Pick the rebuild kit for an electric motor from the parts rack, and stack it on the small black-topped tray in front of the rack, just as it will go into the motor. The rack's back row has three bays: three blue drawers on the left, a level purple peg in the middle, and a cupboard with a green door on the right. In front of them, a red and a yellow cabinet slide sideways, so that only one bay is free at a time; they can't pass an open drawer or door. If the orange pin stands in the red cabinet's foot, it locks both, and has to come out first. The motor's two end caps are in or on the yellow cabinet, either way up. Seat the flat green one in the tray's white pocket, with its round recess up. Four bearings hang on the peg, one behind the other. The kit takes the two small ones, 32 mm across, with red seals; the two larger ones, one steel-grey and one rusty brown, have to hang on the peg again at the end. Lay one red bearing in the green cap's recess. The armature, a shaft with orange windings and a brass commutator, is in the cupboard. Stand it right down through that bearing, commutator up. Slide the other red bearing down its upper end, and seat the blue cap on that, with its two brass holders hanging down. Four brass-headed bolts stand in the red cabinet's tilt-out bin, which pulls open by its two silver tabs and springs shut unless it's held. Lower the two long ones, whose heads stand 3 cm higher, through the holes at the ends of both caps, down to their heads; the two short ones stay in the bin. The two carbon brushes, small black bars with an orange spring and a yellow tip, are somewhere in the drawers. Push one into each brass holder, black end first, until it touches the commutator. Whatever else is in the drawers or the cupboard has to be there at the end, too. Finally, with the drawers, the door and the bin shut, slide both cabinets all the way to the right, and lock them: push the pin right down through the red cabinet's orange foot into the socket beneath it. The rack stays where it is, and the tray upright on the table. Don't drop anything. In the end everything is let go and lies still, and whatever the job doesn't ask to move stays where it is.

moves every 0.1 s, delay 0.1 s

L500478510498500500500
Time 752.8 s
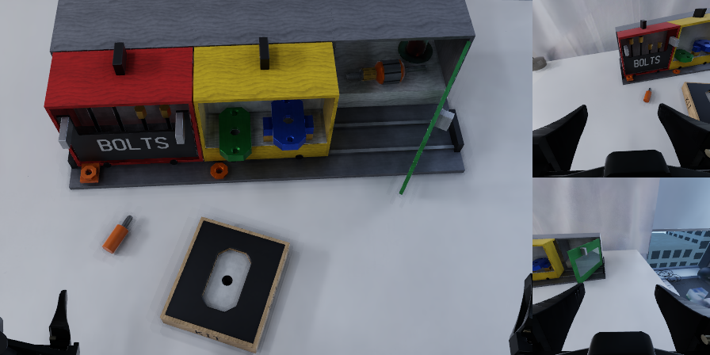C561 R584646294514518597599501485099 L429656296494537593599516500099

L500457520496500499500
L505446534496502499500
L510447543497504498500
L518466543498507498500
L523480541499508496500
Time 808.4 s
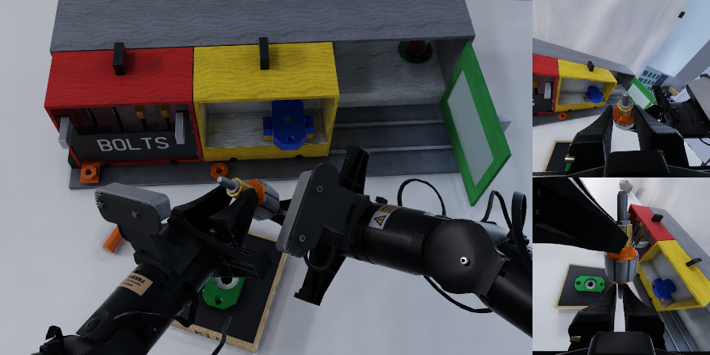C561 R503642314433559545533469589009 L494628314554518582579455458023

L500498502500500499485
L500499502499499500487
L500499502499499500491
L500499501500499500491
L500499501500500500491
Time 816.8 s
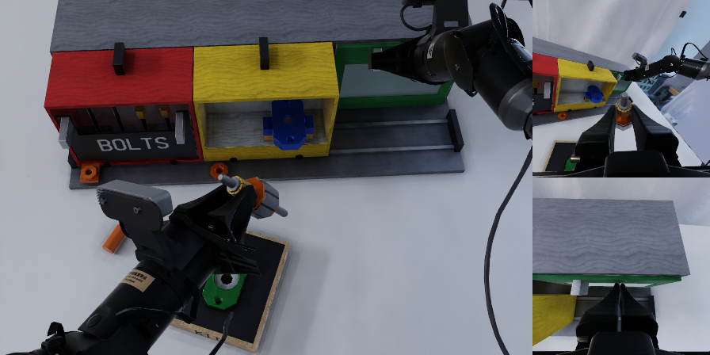C561 R552655378496579561600500506000 L494629314553519582579454459020

R500498493
R500497493
R500497496
R500497499
R500497501
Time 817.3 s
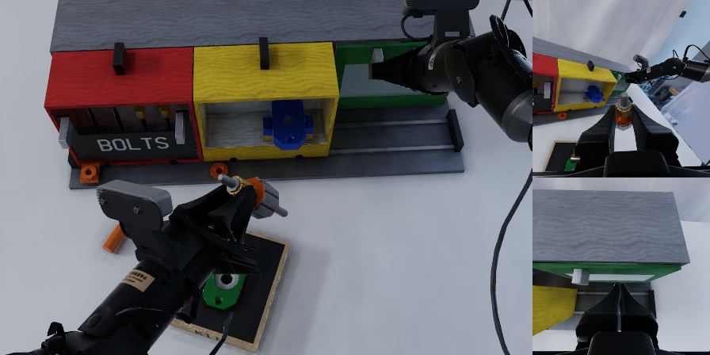C561 R552655375496579561600500506000 L494629314553519582579454459020

R500497502
R500497502
R500497502
R499497501
R499498501
hold
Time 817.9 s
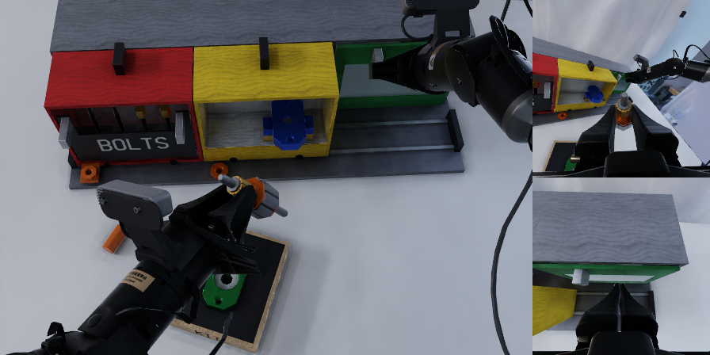C561 R552654375497578562600500506000 L494629314553519582579454459020

hold
hold
R496494492499502499500 L487509498497498503490
R492489484499503499500 L475518496493496507490
R492488480498504499500 L470524496491495509490
R485496475497507498500 L468532494489495510490
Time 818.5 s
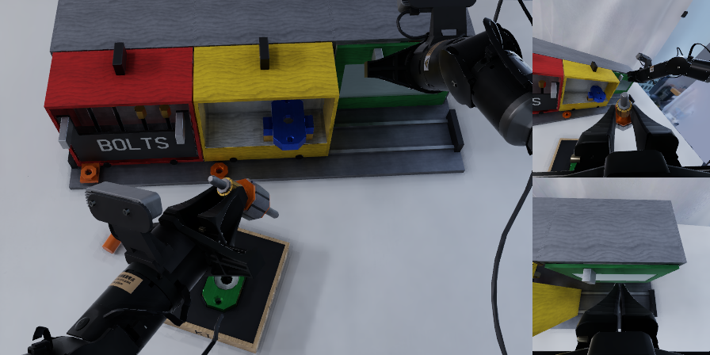C561 R549650372498577564600499504000 L489630314550523583582456463020

R478504472497510497500 L468535492488496510490
R476508471497511497500 L470534491488498510490
R478509471499511497500 L480525493491499507490
R481508472500511497500 L491517494494501504490
R485507473502510496500 L498511496496501502490
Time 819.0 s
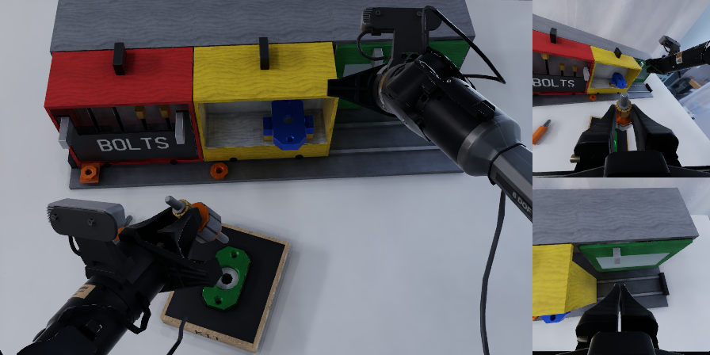C561 R537651362507577563600497493000 L479638312543536583587460472020

R487507474502510496500 L500509497497501501490
R488507476503509497500 L500509497497501501490
R488507477504508497500 L500508497497501501490
R487507480506508497500 L501507497497501501490
R486506482506508497500 L500505498
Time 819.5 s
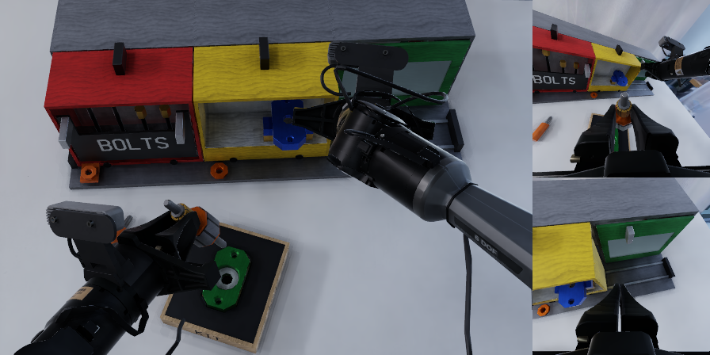C561 R529653352514573567599496484000 L479639311544538582587460472020

R484506488507508497500 L500503499
R483509493507507497500
R483511502508507497500
R483510510508506498500
R490507515507506498500
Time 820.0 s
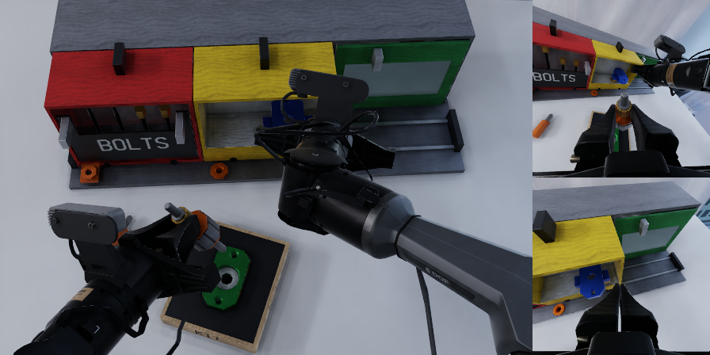C561 R518655350518564574597498477000 L479640311544538581587460472020

R496506516506505498500
R501506517505504498500
R503506517504504498500
R504506518504504498500
R505506519504504498500
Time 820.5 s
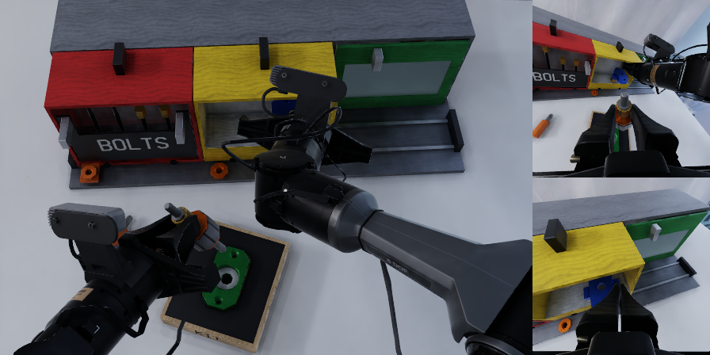C561 R515656356520559578597501475000 L479640311544539581587460472020

R519506515503503498500
R532506510501503498500
R544505507500503498500
R550502505
R544500504
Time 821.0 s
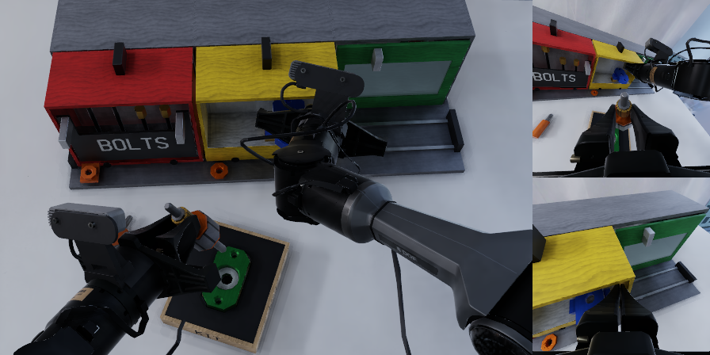C561 R523658360519558580597502476000 L479640311544539581587460472020

R551500505500504497500
R556501505500505497500
R556501505500505497500
R558500505500506497500
R559500505500505496500
